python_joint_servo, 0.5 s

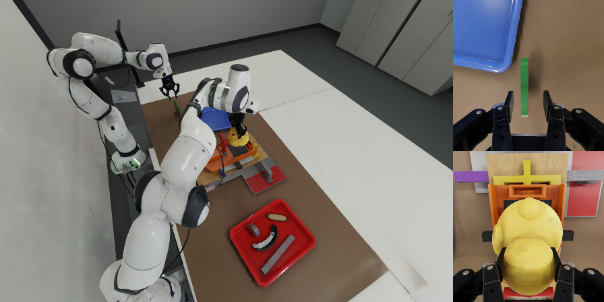R joints 33 34 7 -55 -5 89 39, 565 31 265, 1 0 -100, 1 -100 0, 56. L joints 1 -18 28 -138 -5 116 123, 372 621 141, 1 -22 -98, -100 -2 0, 42. Camera 245 -528 951, 26 55 -79, 90 -43 0
right.servo_j([0.572, 0.590, 0.128, -0.962, -0.084, 1.562, 0.682])
right.gripper.move(0.056)
left.servo_j([0.013, -0.307, 0.497, -2.401, -0.082, 2.025, 2.141])
left.gripper.move(0.042)

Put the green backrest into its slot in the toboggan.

right.gripper.move(0.016)
left.servo_j([0.003, -0.275, 0.505, -2.399, -0.115, 2.037, 2.171])
